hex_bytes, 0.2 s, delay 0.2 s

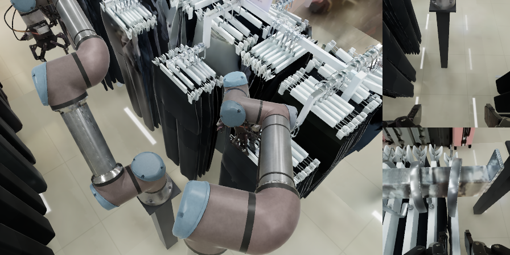R 221 978 542, 26 91 -33, -79 0 -62, 30. L -571 896 929, 26 91 -33, -78 0 -63, 88. Camera 2127, 0 84 55, 100 0 0

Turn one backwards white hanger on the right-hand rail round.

8017F981B800800800AA4800800800800800800000
